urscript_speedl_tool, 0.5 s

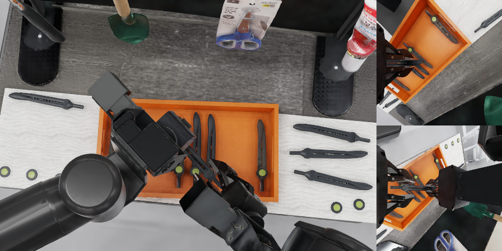R 35 834 92, -34 68 64, 70 -27 66, 30. L -17 854 153, 19 97 18, 71 -26 66, 13. Camera 950, 0 98 21, 100 0 0

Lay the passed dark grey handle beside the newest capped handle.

speedl(in_tool([0.013, -0.001, 0.058, 0.00, 0.00, 0.00]), a=5) # right
rq_move(181) # right
speedl(in_tool([0.000, 0.000, 0.000, 0.00, 0.00, 0.00]), a=5) # left
rq_move(255) # left
